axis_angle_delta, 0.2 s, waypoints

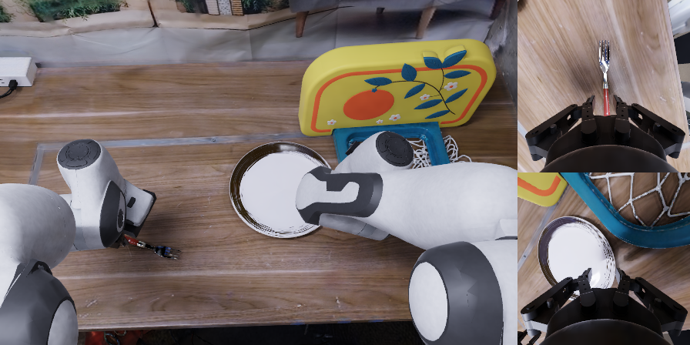R 551 -212 60, 17 21 -96, -61 -74 -27, 50. L 504 237 53, -1 0 -100, -92 38 1, 38. Camera 86 -37 1042, 49 -2 -87, -4 -100 0

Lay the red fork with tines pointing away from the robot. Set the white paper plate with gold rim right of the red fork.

right position: -1.0 -0.1 -0.7; rotation: -0.88 0.24 -0.41 0.7; gripper: 5.0
left position: -0.7 0.1 -1.0; rotation: 0.08 -0.28 -0.96 0.8; gripper: 3.8
